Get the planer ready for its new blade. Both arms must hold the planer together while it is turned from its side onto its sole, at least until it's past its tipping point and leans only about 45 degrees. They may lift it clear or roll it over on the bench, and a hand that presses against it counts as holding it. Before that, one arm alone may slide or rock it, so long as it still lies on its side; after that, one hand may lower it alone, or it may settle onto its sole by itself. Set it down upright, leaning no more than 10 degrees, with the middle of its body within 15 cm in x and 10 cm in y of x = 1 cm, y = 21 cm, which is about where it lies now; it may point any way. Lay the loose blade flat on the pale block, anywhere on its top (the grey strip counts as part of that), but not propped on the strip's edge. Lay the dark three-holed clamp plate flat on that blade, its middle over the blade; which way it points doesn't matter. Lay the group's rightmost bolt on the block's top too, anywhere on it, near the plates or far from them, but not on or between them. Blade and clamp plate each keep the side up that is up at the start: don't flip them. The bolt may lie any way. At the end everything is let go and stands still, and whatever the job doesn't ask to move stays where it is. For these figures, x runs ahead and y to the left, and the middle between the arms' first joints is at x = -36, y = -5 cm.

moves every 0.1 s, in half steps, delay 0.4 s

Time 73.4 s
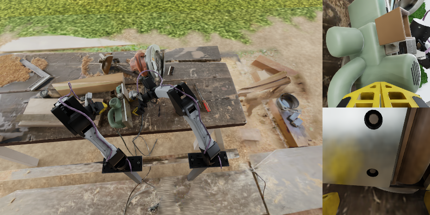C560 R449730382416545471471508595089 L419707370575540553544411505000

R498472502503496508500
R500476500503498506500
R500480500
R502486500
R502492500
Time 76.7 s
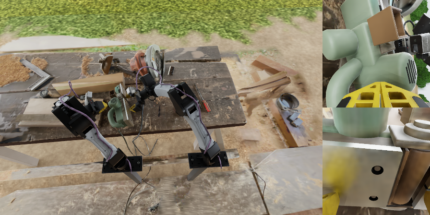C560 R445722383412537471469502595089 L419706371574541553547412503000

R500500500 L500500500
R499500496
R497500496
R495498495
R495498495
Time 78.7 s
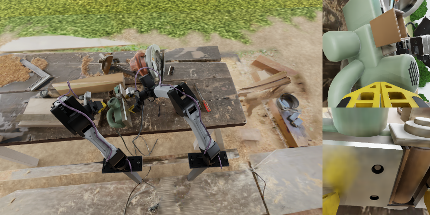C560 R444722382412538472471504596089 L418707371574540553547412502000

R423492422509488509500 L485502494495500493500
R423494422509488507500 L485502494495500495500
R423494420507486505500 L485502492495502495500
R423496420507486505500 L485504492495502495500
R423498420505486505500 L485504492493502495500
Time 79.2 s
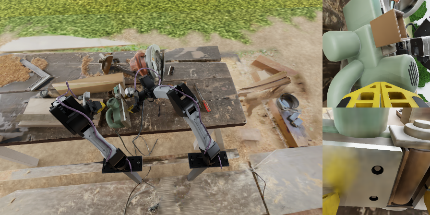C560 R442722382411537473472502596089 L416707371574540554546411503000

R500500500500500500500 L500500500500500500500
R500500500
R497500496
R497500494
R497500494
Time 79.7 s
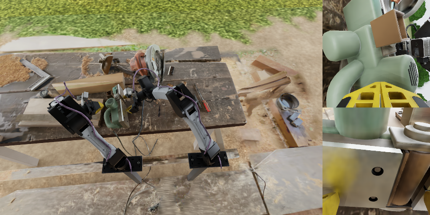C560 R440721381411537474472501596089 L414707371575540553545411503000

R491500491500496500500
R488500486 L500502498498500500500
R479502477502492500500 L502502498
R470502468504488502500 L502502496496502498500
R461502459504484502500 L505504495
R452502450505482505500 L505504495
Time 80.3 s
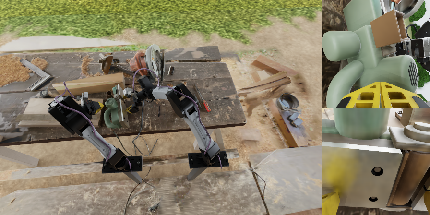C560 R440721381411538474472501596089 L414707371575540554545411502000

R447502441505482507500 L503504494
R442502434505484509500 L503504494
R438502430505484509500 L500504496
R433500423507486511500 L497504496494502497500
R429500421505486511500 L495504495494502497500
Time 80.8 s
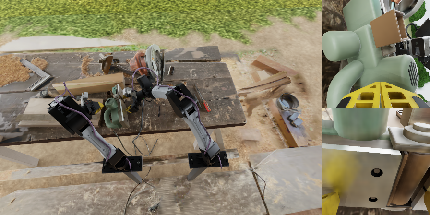C560 R440721382412539473471502596089 L414707371575539554545411502000

R428500418505488509500 L490504497494502497500
R500500500500500500500 L500500500500500500500
R500500500
R504502502
R504502500
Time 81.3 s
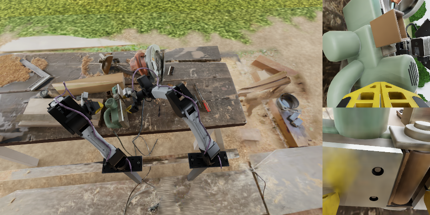C560 R440722381412539473471502596089 L414707371575540554546411502000

hold
hold
R498500498500498500500
R495500493500496500500 L502502498
R484500486502492502500 L502502496496502500500
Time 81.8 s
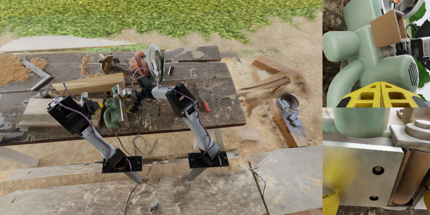C560 R440722381412539473471502596089 L413707371574539554546411502000

R475502477501488504500 L503502494
R467502472503486504500 L505502493494502497500
R462502465505486507500 L505504493494502497500
R461502459503486506500 L503504492494502497500
R459502455503486508500 L503502492494502497500
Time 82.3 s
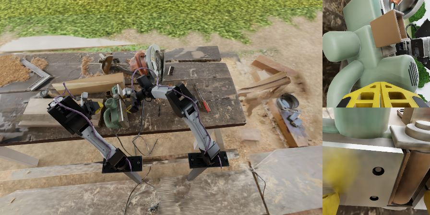C560 R440721381412540472471502596089 L413707371574539554545411502000

R456502450505486509500 L503502494494502497500
R454502448505486509500 L503502494494502497500
R451502443505486509500 L501502494494502497500
R447502439505486511500 L501502494494502497500
R445500437505484511500 L501502494494502497500
R442500432505484511500 L499502494494502497500
R440500428505486511500 L499502496494502497500
R439500426505486511500 L497502496
R437500424505488509500 L492502497
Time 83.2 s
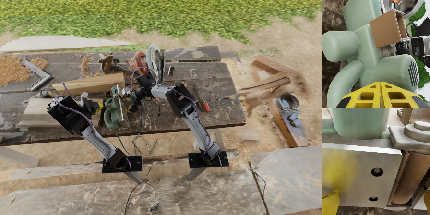C560 R439721382413539472470502595089 L413707370574539554546411502000

R435500421505488507500 L490502497
R433500423505488507500 L488502497
R431500423505488505500 L486502496
R431500425505488505500 L486502498
R431502427507488505500 L486502498
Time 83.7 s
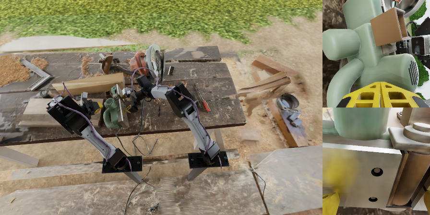C560 R438721381411537472471501596089 L413707370575540552545411504000

R431502427507488505500 L486502498
R430502429507488505500 L486502500
R443504440506492503500 L488502500
R454506452504494502500 L490502501
R456506452504494500500 L492502501
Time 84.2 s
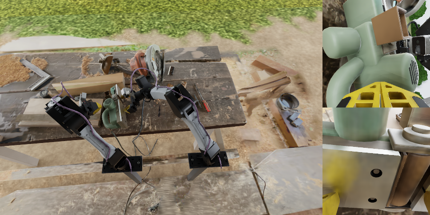C560 R437721381411537473472501596089 L411707369576540551544410505000

R461506459 L490502503
R464508465502496500500 L490502503
R468508470502498498500 L490502503
R471508472 L492502503
R475508477502500498500 L492500503
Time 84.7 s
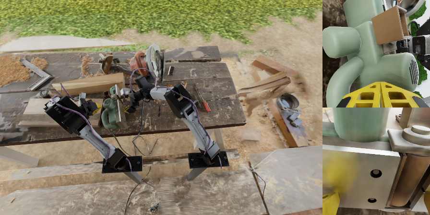C560 R436721381411537474472501596089 L410707369576540551544410504000

R478510481500502498500 L494500503
R482510486 L494502503
R482510486 L494500503
R482510486 L494500503
R482510486 L494500503
R482510486 L494500503
R482510486 L494500503
R482510486 L496498501
R482510486
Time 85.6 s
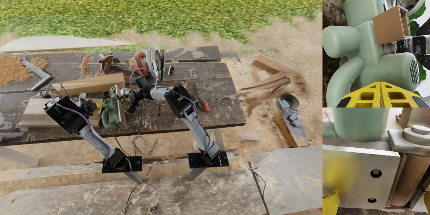C560 R436721381411537474472501596089 L410707369576540551544410505000

R482510486
R482510486
R482510486
R482510486
R482510486
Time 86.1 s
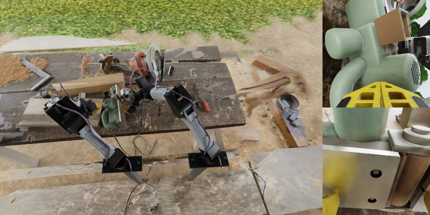C560 R436721381411537474472501596089 L410708369576540552545411504000

R482510486
R482510486
R488512482500500496500 L512494498500502504500
R494514481499496496500 L525488493499504508500
R499512478500498496500 L535484490497506512500
R501510476500500496500 L540476489494508513500
R505510474498502498500 L546474490492512515500
R509504475500504498500 L552478488488512513500
R509490479502504500500 L558482485487512508500
R506476483503506504500 L560482485485512506500
R502466486505504507500 L558486485483512504500
R498458488505502509500 L556492485484510500500
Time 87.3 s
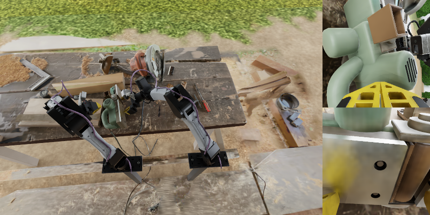C560 R438725379412539474473503596089 L412705368572547550554416502000

R491452491507500509500 L553500480482510496500
R487448490507498511500 L553506478481510492500
R487442492508498513500 L553506480478512495500
R487438492508496515500 L555506483478514499500
R489432493510496515500 L556502489479516505500
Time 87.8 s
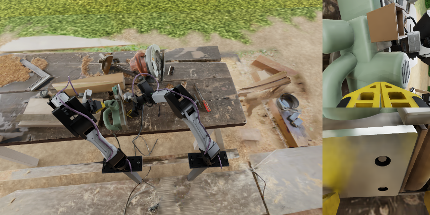C560 R441728377412542476476505597089 L419702367573553544557418503000

R491426495510496517500 L551498494480518512500
R497426496510498517500 L559494499480520514500
R500426496510498517500 L564492502480520514500
R506428499508498515500 L572492503480518514500
R510430501508496515500 L574494505480516512500
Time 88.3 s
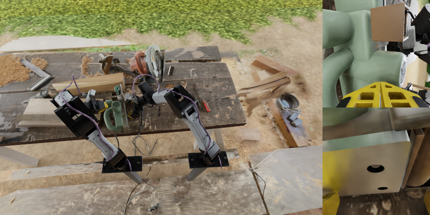C560 R442730377413543476476506597089 L422702366573557538560420506000

R514430504506496515500 L574498505480516512500
R516430504506496515500 L570502505480514512500
R522430503506496515500 L566508502482512516500
R528432503506496515500 L562512502481510520500
R536434504504496515500 L560518502481510524500
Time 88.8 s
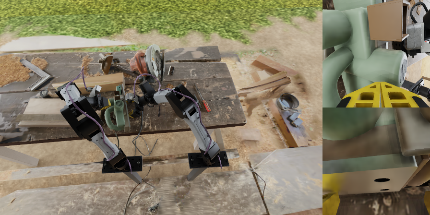C560 R444728377413543478477504597089 L428699368566570527571430506000

R542438505502494514500 L558522501479508526500
R546442506502494512500 L558528503478506530500
R548446506502494512500 L554534503478504533500
R564440506501496510500 L552540502479500538500
R576430505501496510500 L550544500481496538500
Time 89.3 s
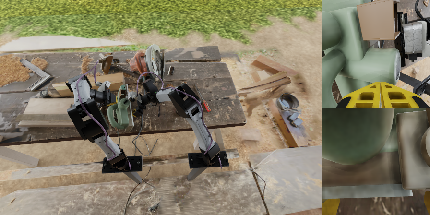C560 R448725378412542478477502597089 L438697371559578520579439503000

R586418507501498510500 L537544497484492534500
R588410505500496512500 L521540495486490529500
R585422501501496510500 L508532497491488525500
R581434496497494510500 L505512505500490518500
R570434491497494510500 L507500511504492513500
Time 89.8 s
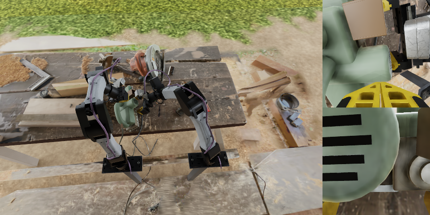C560 R460722382412542479478503598089 L453700374549587510587451501000

R564444490497494508500 L508488513509494509500
R551450492499496508500 L512482516511496505500
R545452496499496508500 L514478516514496504500
R533456494499498508500 L510476515514496504500
R525456495501498508500 L506470515514496504500
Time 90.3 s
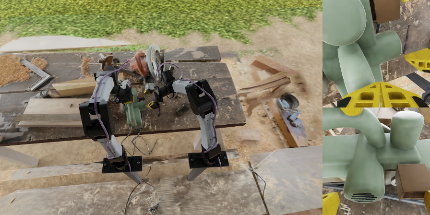C560 R475714385411542480479502598089 L456703374542590508590457505000

R521458495501498508500 L502466512512496503500
R521458497501498508500 L502462512512498503500
R522456499501500508500 L503460510510498503500
R522456501501500508500 L503462504508498503500
R522458499501500508500 L502464502507498505500
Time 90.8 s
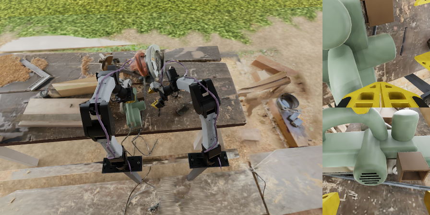C560 R480713385412542478478503597089 L458702374542590509590457505000

R518458498501500508500 L502470500505498505500
R514460498501500510500 L502476500506498503500
R510460497501500510500 L502480502508498503500
R508460499501502510500 L504482502507498505500
R508460499501502508500 L504482502508498503500
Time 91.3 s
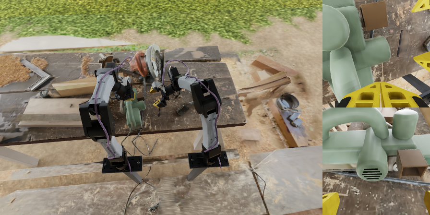C560 R483712385412542478477503597089 L458698375542590511590457505000

R508462499501502508500 L502484502508498503500
R508468499499502508500 L501486504508498503500
R504484497 L500492504506498503500
R503500494494500501500 L499498506
R501508494494500499500 L500502504
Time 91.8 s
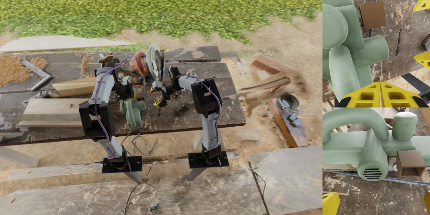C560 R483709385411541479477501597089 L458696375542590512590457505000

R501510494 L500502504
R500510496
R500510498
R500506500
R500506500
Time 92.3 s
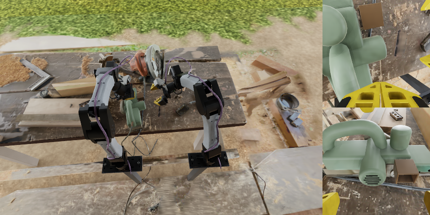C560 R484706385410538479478501598089 L458695375541590513591458505000

R500506500
R500506500
R500506500
R500506500 L497492496498500500514
R500504500 L495484493498500500508
R500504500 L482448480498500500540
R500504500 L471412470500502500540
R500504500 L470410466500502500540
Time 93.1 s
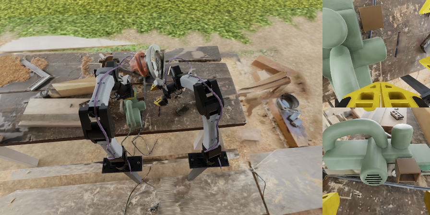C560 R484706385410538479478502598089 L458695376541590514591458505003

R500504500 L473426460498502500540
L487464462492502499539
L494488469490502499522
L496498481492502499506
L496498487
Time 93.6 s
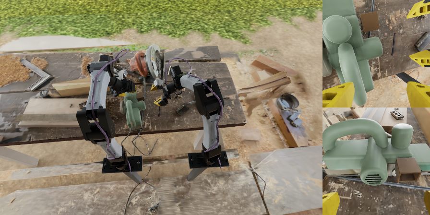C560 R484706385410538479478502598089 L454682375540590518591459503073

L495496491
L495496493
L497496496
L496498498
hold
